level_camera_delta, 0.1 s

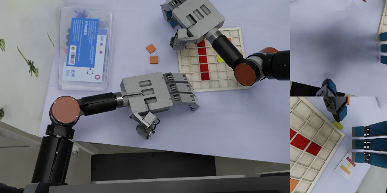R 95 869 476, -3 100 8, 4 8 -100, 28, tips -101 -66 136, -95 -105 132, -70 -122 129, -44 -137 125. L 33 874 187, -14 98 -12, 66 19 73, 141, tips -105 37 147, -155 202 129, -125 219 128, -93 233 128. Camera 907, 0 96 28, 100 0 0

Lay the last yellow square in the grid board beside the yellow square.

R500500497499501499504t500500500i500500500m500501500r500501500 L500500500500500500501t500500500m500500500r500500500
